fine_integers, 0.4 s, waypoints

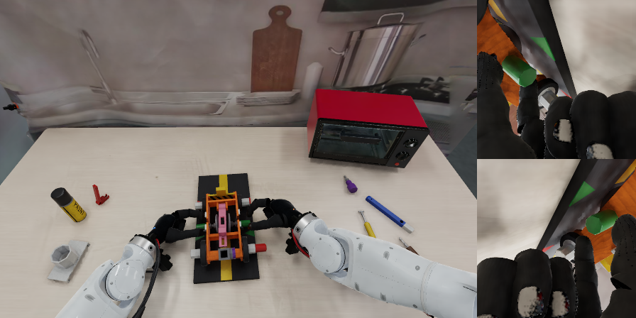R 462 -37 50, -15 96 -25, -96 -8 27, 27, tips -7 -135 193, 1 -175 188, -4 -127 90, 6 -125 86, 10 -127 69. L 449 103 45, 4 -97 -25, 96 11 -26, 26, tips -25 140 190, -20 170 181, -11 134 94, -1 132 79, 10 126 67. Camera 93 -15 699, 68 1 -73, 0 -100 -2
46233,-3717,4970,-13648,15488,13493,2709,-689,-13517,19319,57,-17461,18842,-376,-12696,9026,636,-12517,8566,1026,-12676,6930,44924,10304,4491,11847,16292,-12222,2616,-2475,13992,18961,-2005,16990,18139,-1099,13384,9437,-143,13179,7942,982,12578,6709

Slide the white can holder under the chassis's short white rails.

46218,-3719,4958,-13658,15476,13478,3030,-689,-13517,19320,60,-17456,18840,-384,-12698,9019,636,-12517,8565,1033,-12672,6938,44913,11187,4683,11846,16306,-12223,2961,-2475,13992,18961,-2005,16990,18139,-1094,13383,9443,-145,13180,7939,984,12577,6712
